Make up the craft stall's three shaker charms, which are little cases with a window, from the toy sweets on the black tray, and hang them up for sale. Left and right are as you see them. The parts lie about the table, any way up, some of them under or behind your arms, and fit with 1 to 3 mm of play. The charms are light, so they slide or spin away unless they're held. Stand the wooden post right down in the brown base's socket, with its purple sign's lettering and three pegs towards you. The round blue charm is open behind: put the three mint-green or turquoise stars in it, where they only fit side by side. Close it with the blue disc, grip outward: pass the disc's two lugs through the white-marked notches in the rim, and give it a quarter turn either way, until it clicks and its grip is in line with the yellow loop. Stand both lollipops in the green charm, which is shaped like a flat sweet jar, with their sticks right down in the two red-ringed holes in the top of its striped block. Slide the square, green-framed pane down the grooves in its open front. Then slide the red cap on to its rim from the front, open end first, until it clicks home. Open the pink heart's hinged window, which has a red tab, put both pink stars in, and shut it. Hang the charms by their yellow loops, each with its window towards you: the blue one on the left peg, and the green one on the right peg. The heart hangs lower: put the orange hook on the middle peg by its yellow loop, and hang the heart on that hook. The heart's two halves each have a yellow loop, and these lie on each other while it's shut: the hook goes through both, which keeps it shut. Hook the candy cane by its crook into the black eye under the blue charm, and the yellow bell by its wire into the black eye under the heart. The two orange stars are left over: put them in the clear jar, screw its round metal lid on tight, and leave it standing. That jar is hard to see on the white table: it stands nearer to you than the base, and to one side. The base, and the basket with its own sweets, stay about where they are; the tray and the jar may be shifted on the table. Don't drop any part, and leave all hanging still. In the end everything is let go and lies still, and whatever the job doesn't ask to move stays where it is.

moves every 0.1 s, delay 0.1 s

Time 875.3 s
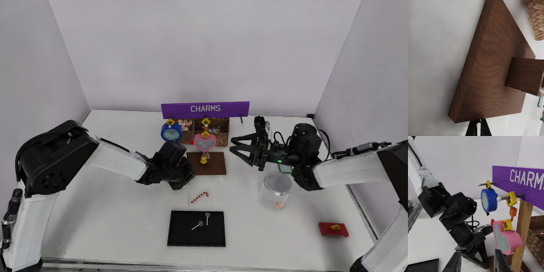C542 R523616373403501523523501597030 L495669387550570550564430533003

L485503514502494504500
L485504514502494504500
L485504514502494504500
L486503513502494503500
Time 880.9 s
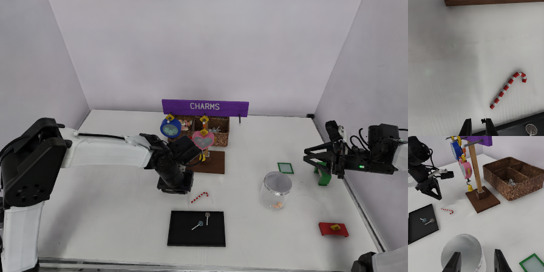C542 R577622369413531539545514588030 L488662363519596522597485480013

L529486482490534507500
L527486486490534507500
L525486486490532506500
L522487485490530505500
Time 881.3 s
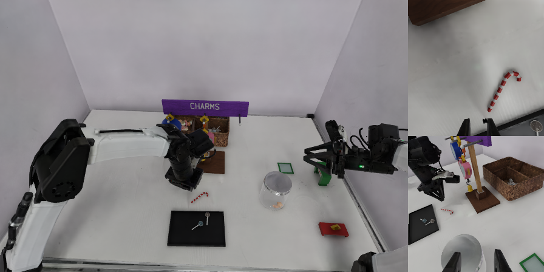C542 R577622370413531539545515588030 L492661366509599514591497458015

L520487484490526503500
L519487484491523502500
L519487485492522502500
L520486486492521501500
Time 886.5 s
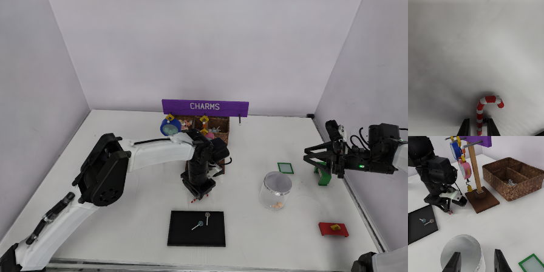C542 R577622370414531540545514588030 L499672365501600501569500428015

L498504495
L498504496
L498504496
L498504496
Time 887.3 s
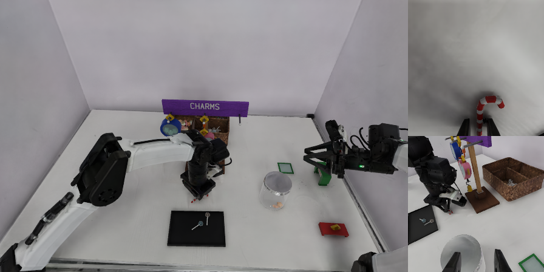C542 R577622370414531540545514588030 L499672365501600502569501428015

L498503497
L498503497
L498503498
L498503498
L498503498
L498503498
L498503498
L498503498
L498503498
L499503498
L499503498
L499502498
L498503498
L499503498
L499503498
L499502498
L499502498
L499502498499501501485
L499502498499501501485
L498502500500501501493
L499502503
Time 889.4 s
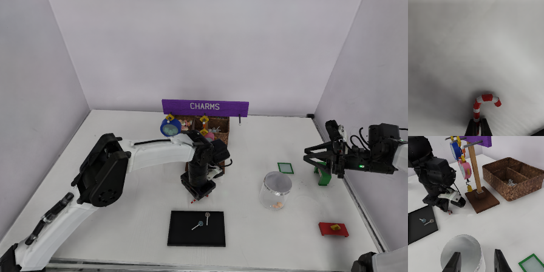C542 R577622370414531540545514588030 L499672364500600501569500428004

L499502503
L499502503
L499492502
L499482502
L499472502
L501463504
L506464507503500496497
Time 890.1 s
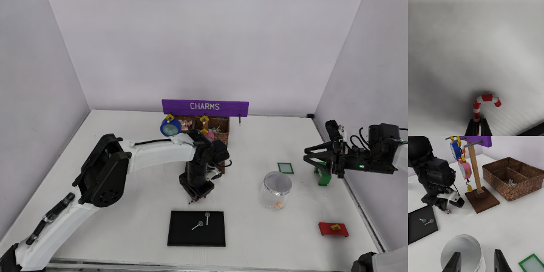C542 R577622370414531540545514588030 L496671362495600497569501428004

L510468509505500494497
L510476510505500493497
L511478511506500492497
L513479512506500492497
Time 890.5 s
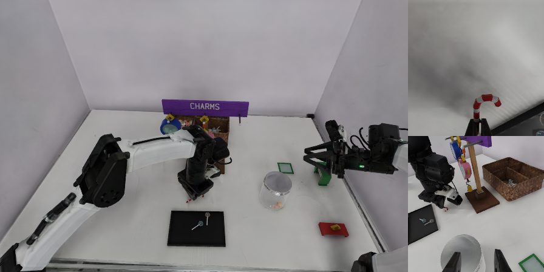C542 R577622370414531540545514588030 L496668361493600495569502427004

L513479512506500492497
L513479512506500492497
L512480511506500492497
L510483509505500493497
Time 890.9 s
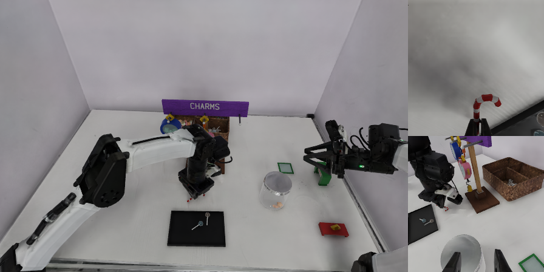C542 R577622370414531540545514588030 L497667362495600497569501427004

L507485507504500495497
L504487505503500496497
L502492503
L500497502
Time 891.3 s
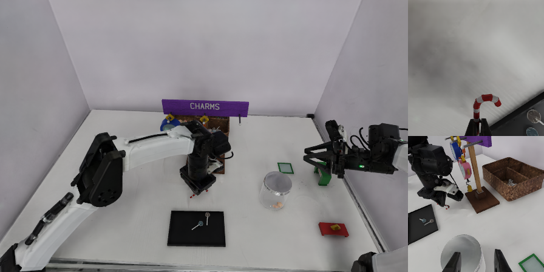C542 R577622370414531540545514588030 L499663364500600500569500427004

hold
L499504499
L499503499
L499503499
L498503500
L499503500
L499503499
L499503499
L499503499
L490492498502499498497
L480480496505499494497
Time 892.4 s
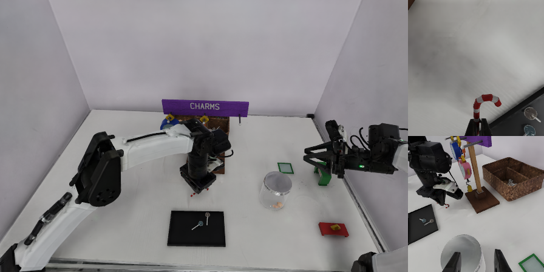C542 R577622370414531540545514588030 L499662364501600501568500427004

L472469494508499491497
L474455497511499486497
L480451503514499483497
L481459502514499485497
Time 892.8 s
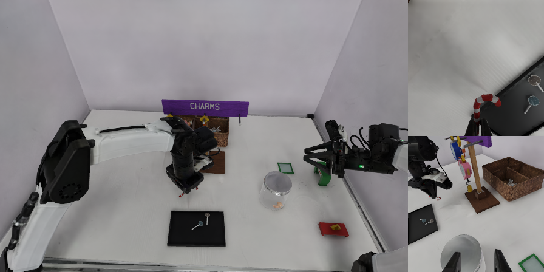C542 R577622370414531540545514588030 L489651359509599507569499428004

R486503502500504500500 L479468499512499487497
R471506503501507499500 L477472498512499489497
R460506506502511499500 L476472498512499489497
R461498516506516498500 L475469498512499489497
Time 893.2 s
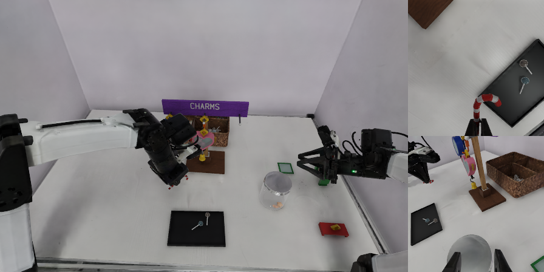C542 R568627365414534538545518588030 L481640357521596518570498428004

R466494525507521499500 L475467498513499488497
R469494528507523499500 L475469498512499489497
R469493529507524500500 L475476498511498489497
R469492529508525500500 L476482498510498489497
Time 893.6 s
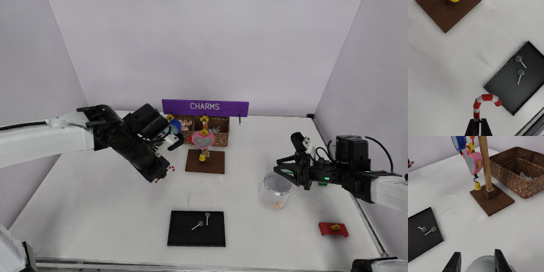C542 R554630366419537546554515583030 L473627355533590530570498429004

R471492528509526501500 L477488498508498490497
R471495528508526501500 L479494498506498489497
R472496528508527502500 L481498498505498487497
R472494528508527502500 L483503497504498487497
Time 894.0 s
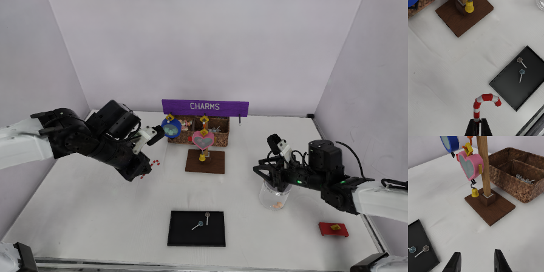C542 R540634367428539557565511575030 L463622353540584538573497431004

R471491527509527503500 L486509497502499485497
R469485529511527504500 L490512499501499484497
R468477531512526506500 L492516500500499483497
R466473531513526507500 L500516507500500482497
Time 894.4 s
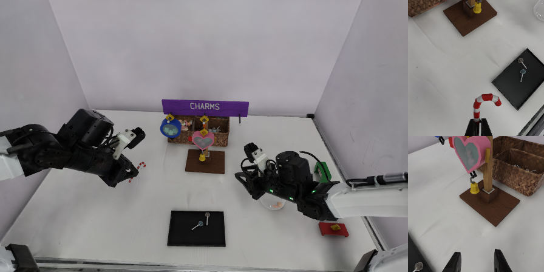C542 R528641368440543567576505565030 L456625351548578541575489435004

R465474530512526508500 L507515513500500480497
R466476527512525508500 L512513517500501479497
R465480525511525508500 L513512520500501478497
R465482523510525507500 L514511522499502477497
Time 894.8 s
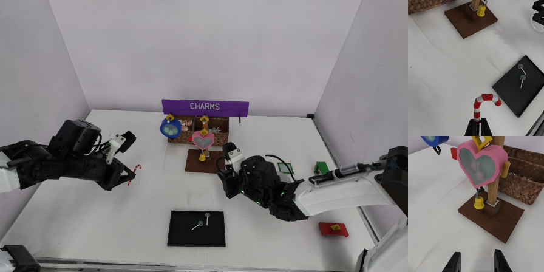C542 R516641370450540576584501555030 L454630354556571542574479436004

R466482522509525507500 L515510523499502477497
R466484520509524507500 L515512525499503478497
R467489518507524506500 L514511525500503477497
R470493517506524504500 L513509525500504477497
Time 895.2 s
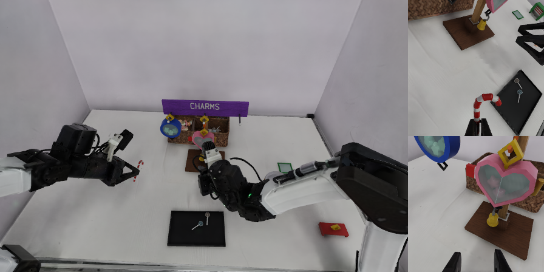C542 R500641374463534586592500540030 L455634362568559542570464438004

R469496515505524503500 L512508526501504477497
R469497513505524503500 L512506527502506477497
R471498512505523502500 L511505526502506477497
R471500510505523501500 L511504526503507477497
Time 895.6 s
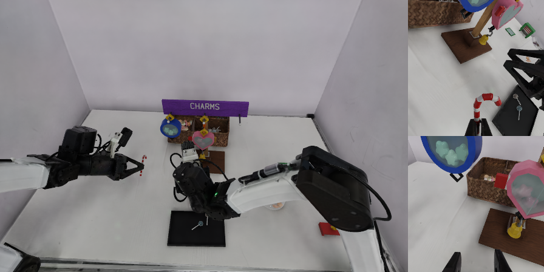C542 R486642376476531592597500525030 L457639372578547542562452438004

R471502510505523500500 L510504526504508477497
R473502509505522500500 L510503524504509478497
R488501506504518499500 L511502529506510477497
R504500504503513498500 L513497534508512476497
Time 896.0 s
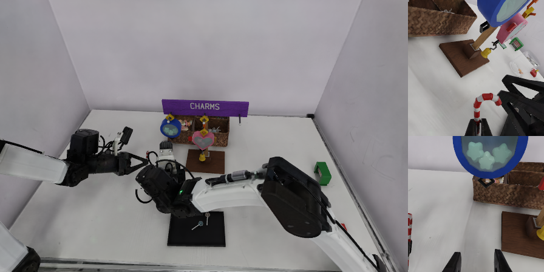C542 R472644378489530595599501511030 L458645380586533539551440438004

R513497503503510498500 L513489531510511479497
R511492505504508501500 L518484531511512481497
R508490506505507502500 L523482527512512482497
R506489506505507503500 L527487529511513484497
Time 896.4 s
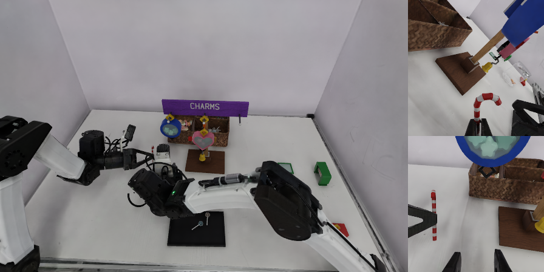C542 R474646378494531595600497508030 L462645392593515534535437431004

R505489505505506503500 L519495517507510489497
R502492504503504502500 L519495509504508492497
R502497502502502501500 L519492504503507494497
L521493507503506495497
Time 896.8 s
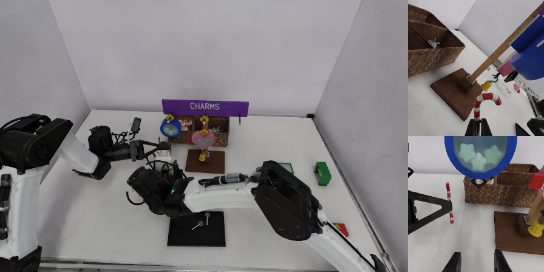C542 R475643378498527596600499503030 L466643399595505529526439425004

R500502500 L519500506501505497497
R499503500 L515504504499504498497
R499503500 L512506503499503498497
R499504500 L511507504498503498497
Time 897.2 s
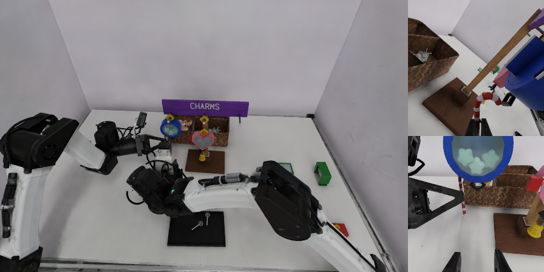C542 R475643379498526596600500502030 L471640402596501527522441422004

R499503500 L511509504498503499497
R500502500 L511508504498503499497
R500502500 L511508503498503499497
L509510500497502499497
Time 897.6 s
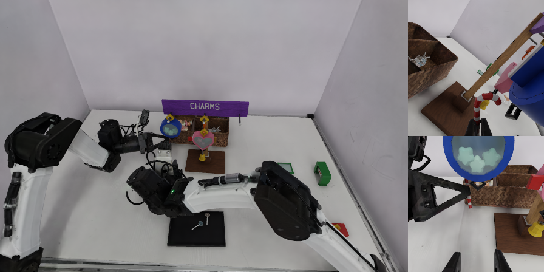C542 R475643379498526596600500502030 L473639404597500526521442421004

R500502499 L507512499496502500497
R500502499 L505513497496502500497
R500502499 L504512498496502500497
R500502499 L504512498497501500497
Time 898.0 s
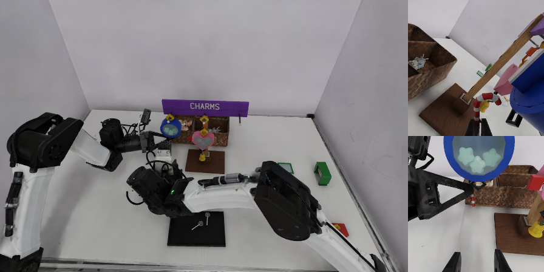C542 R475643379498526597600500502030 L474639405597500525520442421004

L504512498497501500497
L503510498497501500497
L502505499
hold
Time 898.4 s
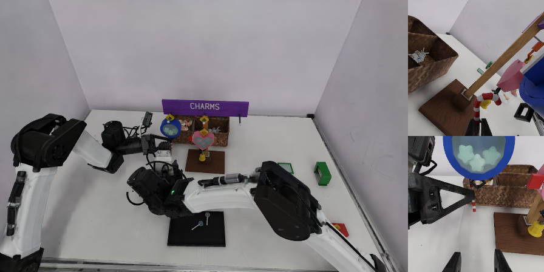C542 R475643378498526596600499503030 L474643404597501524520438424004

L500497500
L500497500
L500498500
hold
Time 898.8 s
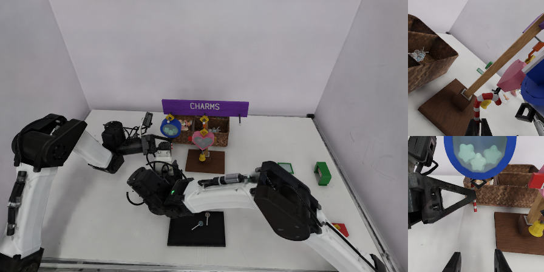C542 R475643378497527596600499503030 L474643404597501524520439424004

hold
hold
hold
hold
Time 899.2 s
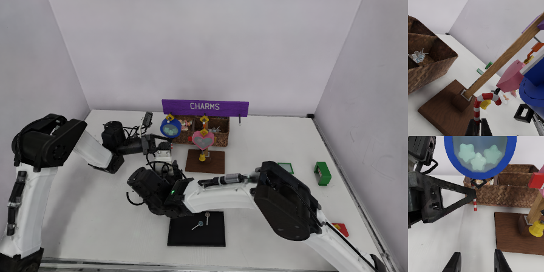C542 R475643378497527596600499503030 L474642404597501524520439423004

L501500496
L502499493500500499497
L503499490
L503500488498499498497
L502502487497498498497
L501503487496498499497
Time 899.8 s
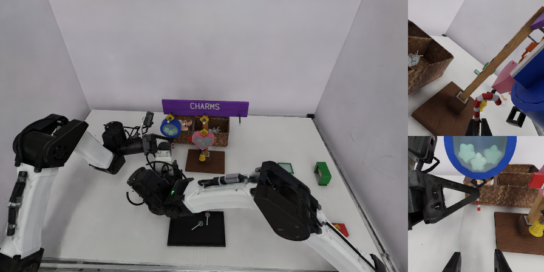C542 R475643378497527596600499503030 L476641402597498523517440422004

L500502489497497499497
L499501493498497499497
L497500496498497500497
L497499497498497500497
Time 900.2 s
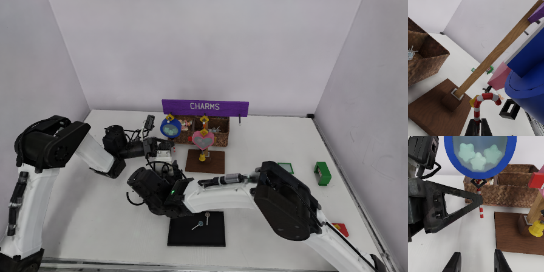C542 R475644378497527596600499503030 L477642400597498523517439422004

L497500498498497500497
L496500498498497500497
L497499498
L498496499
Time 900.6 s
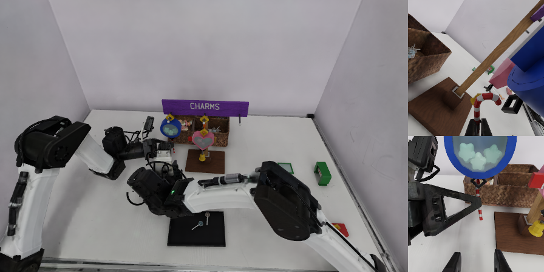C542 R475644378497527596600499503030 L476644399597499525519437425004

L499493500
L500492500
L500492500
L500495499
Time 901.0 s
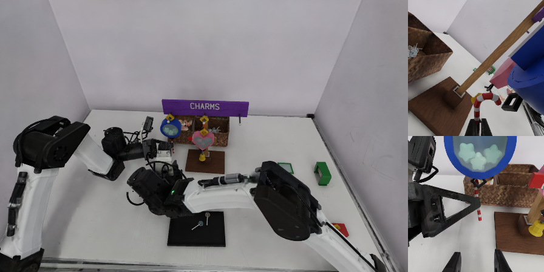C542 R475644378497527596600499503030 L476643399597499526519437425004

hold
L500502499
L500502499
L500502500
L500502500
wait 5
L501502499500500501497
L501501498501499502497
L501501497
L501502496
